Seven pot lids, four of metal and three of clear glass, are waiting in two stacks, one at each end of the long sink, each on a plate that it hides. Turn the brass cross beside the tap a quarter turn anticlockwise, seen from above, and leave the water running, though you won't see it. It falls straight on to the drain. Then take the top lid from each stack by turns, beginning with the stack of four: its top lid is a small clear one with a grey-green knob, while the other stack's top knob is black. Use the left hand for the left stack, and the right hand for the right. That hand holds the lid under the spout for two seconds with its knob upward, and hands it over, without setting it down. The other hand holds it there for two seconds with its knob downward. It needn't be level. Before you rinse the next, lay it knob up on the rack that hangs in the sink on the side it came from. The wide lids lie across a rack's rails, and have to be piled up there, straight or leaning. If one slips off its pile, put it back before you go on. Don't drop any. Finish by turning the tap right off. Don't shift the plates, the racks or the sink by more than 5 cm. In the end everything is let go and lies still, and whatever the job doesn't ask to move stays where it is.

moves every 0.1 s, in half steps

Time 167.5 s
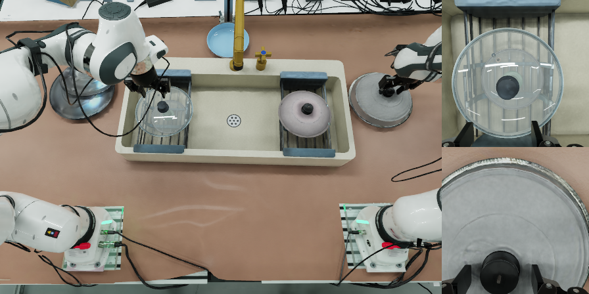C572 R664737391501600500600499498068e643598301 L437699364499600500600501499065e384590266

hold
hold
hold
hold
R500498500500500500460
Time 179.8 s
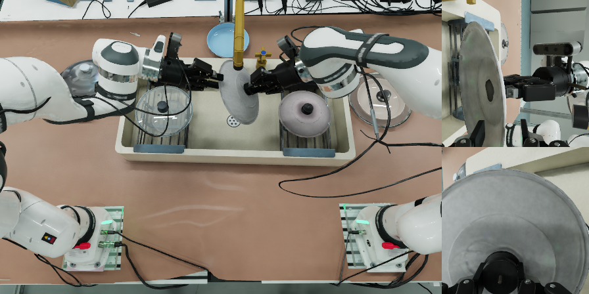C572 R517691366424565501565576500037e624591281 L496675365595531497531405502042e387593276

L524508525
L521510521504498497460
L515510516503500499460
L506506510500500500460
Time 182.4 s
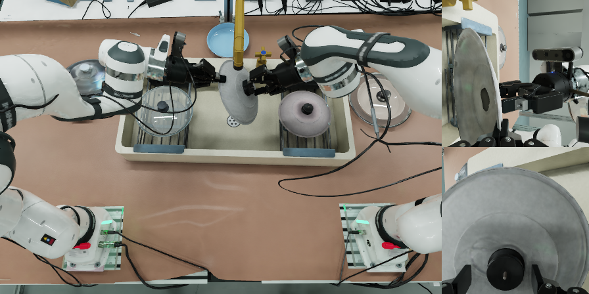C572 R517691366424564501564576500067e624591281 L499676367595530498530405500004e389594279

hold
R517486501
R535470501 L496504503
R551454500 L499502502
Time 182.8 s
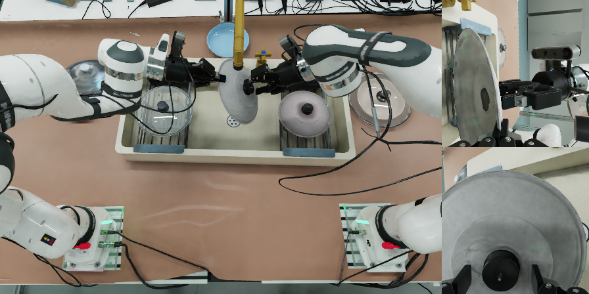C572 R518690367423564501564577499067e625591280 L498676367595530498530405500004e389594279

R565442493
R574436489 L477492487498506508497
R578438484 L453480473499514515497
R579440482 L432466461500520520497
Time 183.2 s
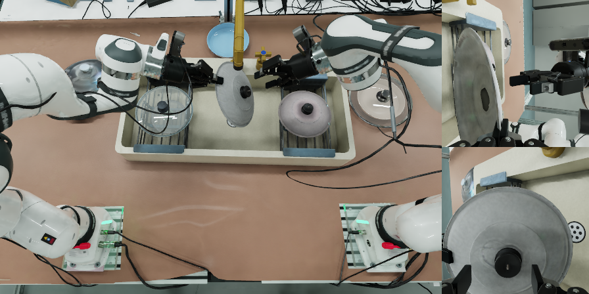C572 R527682368422563502563578498067e629589274 L495676365593535493535406498004e388593278

R579444482 L420450458501522521497
R579448482500498496500 L419446451504524524497
R579448482501498494500 L423448444505526527497
R559464483501498494500 L432452437508530530497
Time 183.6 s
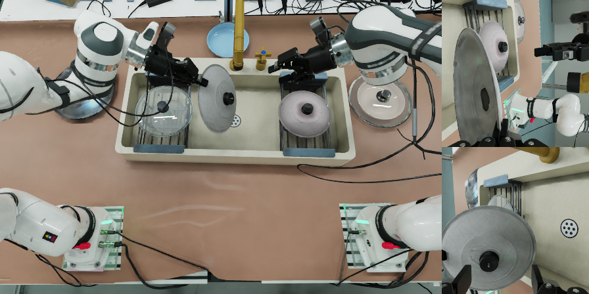C572 R536674368422563502563578498067e633588267 L483670358586548480547412491004e383591271

R541480484501496494500 L440452434510532531497
R523494484501496494500 L456454439511534532497
R516504485501496494500 L469456443513536533497
R514504489501496494500 L486462449516536532497
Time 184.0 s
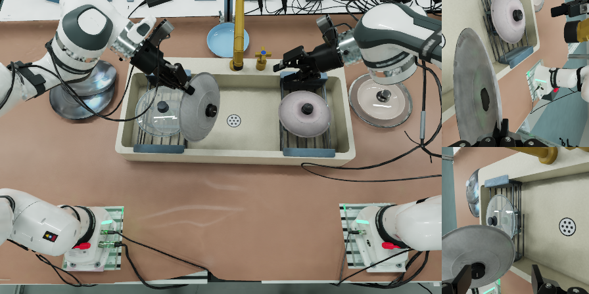C572 R538672367422563502563578499067e634588264 L474665347570564469559423476004e380590264

R513502491501496494500 L503466451517538530497
R512498493 L522472453519538529497
R509496495 L535476454521538530497
R506496496 L546482458524538529497
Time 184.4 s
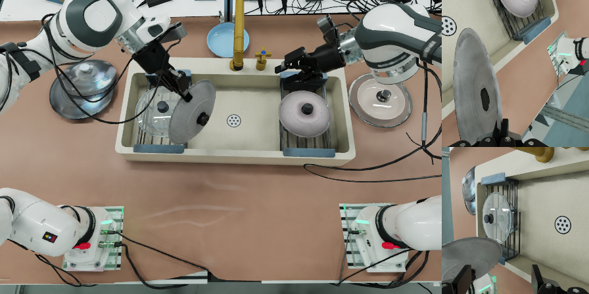C572 R540672366424564501564576500067e634588263 L474662339551578464565438456004e381590262

L556484460524540529497
L565490465525540527497
L574496471526540525497
L584502478526540524497
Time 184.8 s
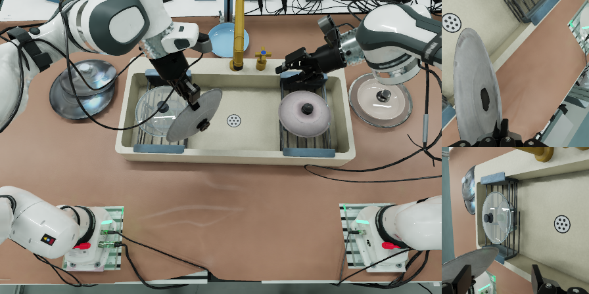C572 R540672366424565501565576500067e634588262 L480660332530590468563456436003e384590263

L591508481527540522497
L595512485527540522497
L599514487530540521497
L602518491531540519497
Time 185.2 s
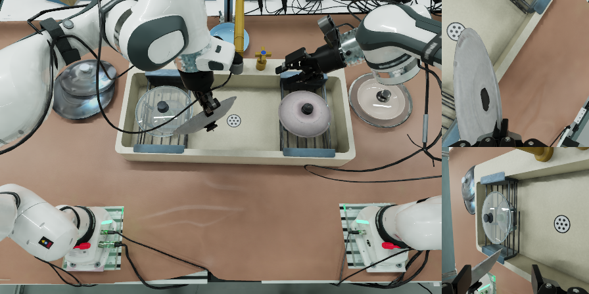C572 R540672366424565501565576500067e634588262 L489662329512597480554477419003e390591267

L605520492532540517497
L605524497533540514497
L604526500534540512497
L599532505536540508497
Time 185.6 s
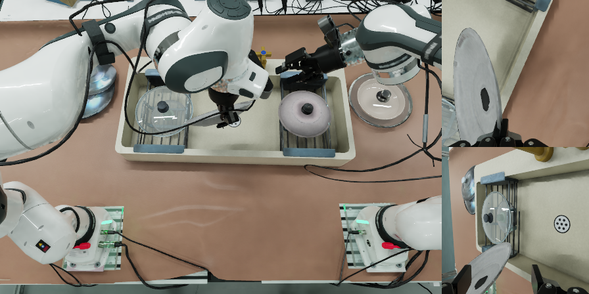C572 R540672366424565501565576500067e634588262 L500666328499600498538498407003e397594271

L597534506536540508497
L587538508537540506497
L579540511538540505497
L566542516539540503497
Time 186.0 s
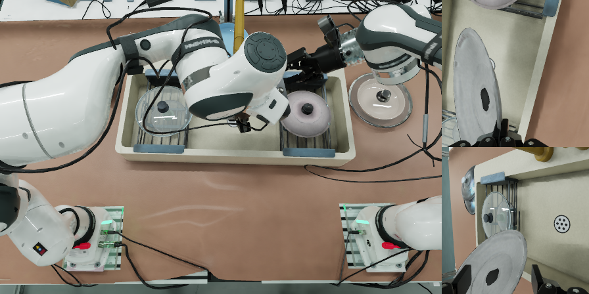C572 R540672366424565501565576500067e634588262 L509670331495598519520520404003e402595272

L553546518539540503497
L530552521539540501497
L512554521542540500497
L489552524540540499497
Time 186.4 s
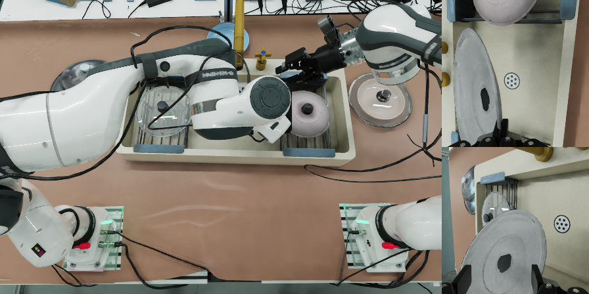C572 R540672366424565501565576500067e634588262 L513677337499592540503540408003e403595272

L471544519537536497497
L460532514530530497497
L455520512524522496497
L459512507520518496497
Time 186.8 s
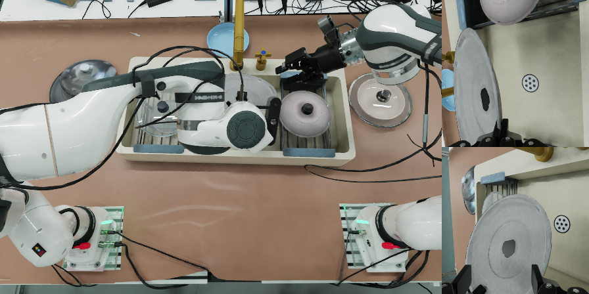C572 R540672366424565501565576500067e634588262 L509682342504585553492553416003e398593268

L467508504515514496497
L476508500512514494497
L481508498509512495497
L486508498509512495497
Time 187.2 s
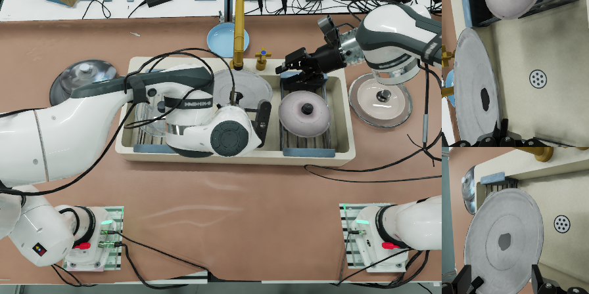C572 R540672366424565501565576500067e634588262 L505684344507581558488558420003e395592265

L486506498509510495497
L487506498507510494497
L492504494504510495497
L495500491503508495497
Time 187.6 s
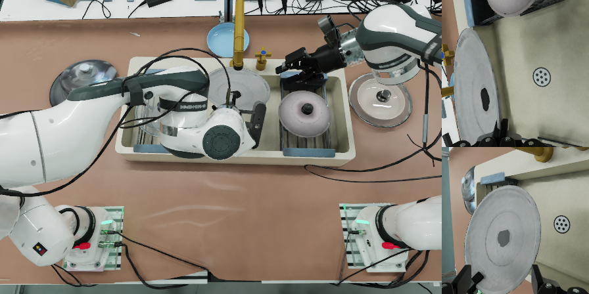C572 R540672366424565501565576500067e634588262 L503685345509580560487561422003e394592264

L500498491502508496497
L502496490502506496497
L503496488502506496497
L503498488502506496497
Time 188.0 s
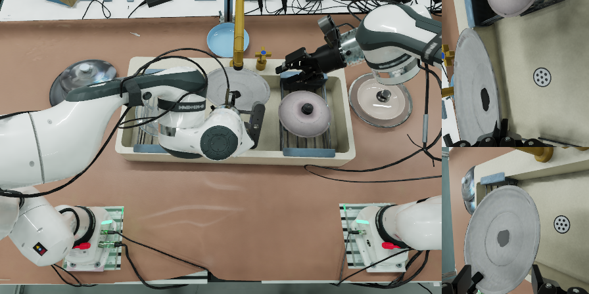C572 R540672366424565501565576500067e634588262 L503685345510579560487561422003e393592264

L502498490502506496497
L500498491
L500498496
hold
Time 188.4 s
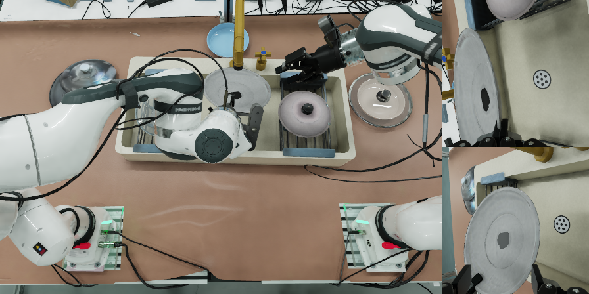C572 R540672366424565501565576500067e634588262 L502685344512579561486562423003e392591262

hold
L504502497
L503502499
hold
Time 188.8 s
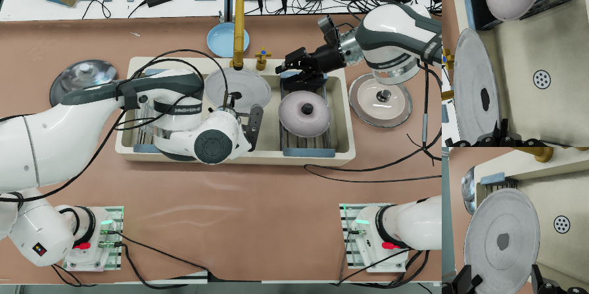C572 R540672366424565501565576500067e634588263 L503684343512579561486562423003e392591262

hold
hold
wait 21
L527488486490492502497
L549478470480484504497
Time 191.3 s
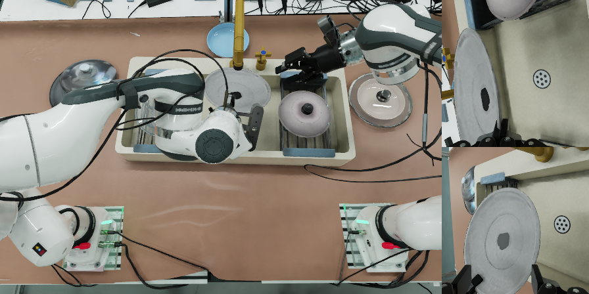C572 R540672366424565501565576500067e634588263 L503684343511579560487561422003e393591263

L564468453467476504497
L577464441456472504497
L565466442452472504497
L553466450448472502497
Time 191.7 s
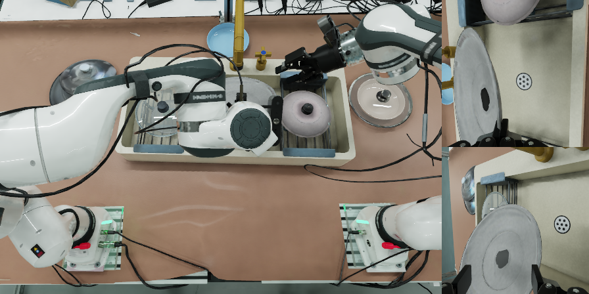C572 R540672366424565501565576500067e634588263 L510677336501588547501547412003e399593267

L531468457447472499497
L516468461445472499497
L499466464447472495497
L485464471448472493497
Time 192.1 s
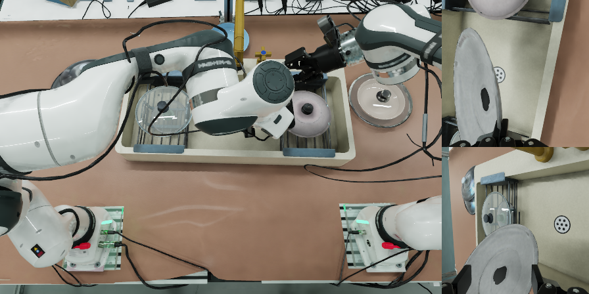C572 R540672366424565501565576500067e634588263 L512672331496597525517525405003e403596272

L471464477450470489497
L460464481451470488497
L450464485452470484497
L440464487453470482497
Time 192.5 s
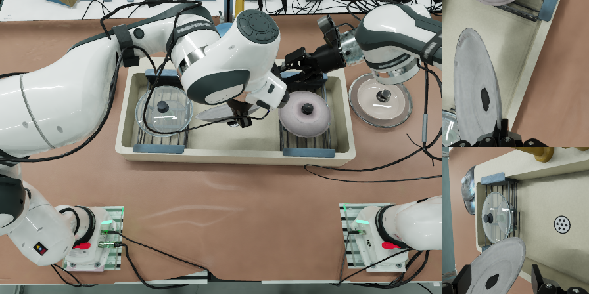C572 R540672366424565501565576500067e634588263 L506668330498600502536503407003e401596274

L430462489455468479497
L423462490457468478497
L419468493459468474497
L415474493462468473497
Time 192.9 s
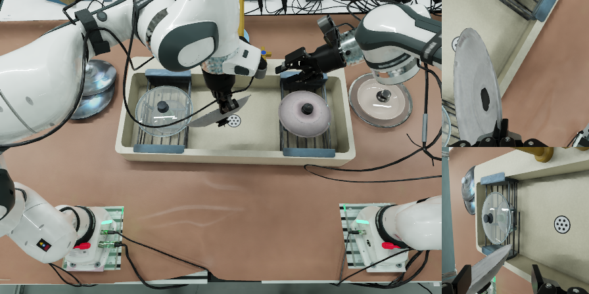C572 R540672366424565501565576500067e634588263 L497663332509598482552480417003e396594274

L416480496463468471497
L417484498464466469497
L423488503467466467497
L429490506468466465497
